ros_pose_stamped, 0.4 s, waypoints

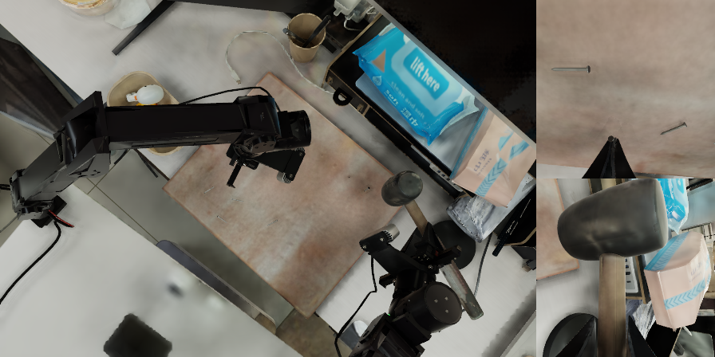R 405 -289 144, 83 25 -50, 55 -22 81, 20. L 337 62 40, -1 17 -99, -97 -23 -3, 1. Camera 180 -122 1022, 14 11 -98, 64 -77 0
right_pose: {position: {x: 0.4047, y: -0.2893, z: 0.1441}, orientation: {x: 0.638, y: 0.585, z: 0.451, w: 0.217}}
right_gripper: {position: 0.0203}
left_pose: {position: {x: 0.3372, y: 0.0619, z: 0.0398}, orientation: {x: -0.783, y: 0.617, z: 0.056, w: 0.065}}
left_gripper: {position: 0.0008}

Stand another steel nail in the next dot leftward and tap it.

right_pose: {position: {x: 0.4048, y: -0.2893, z: 0.1444}, orientation: {x: 0.638, y: 0.586, z: 0.451, w: 0.217}}
right_gripper: {position: 0.0000}
left_pose: {position: {x: 0.3364, y: 0.0608, z: 0.0578}, orientation: {x: -0.794, y: 0.603, z: 0.021, w: 0.069}}
left_gripper: {position: 0.0000}
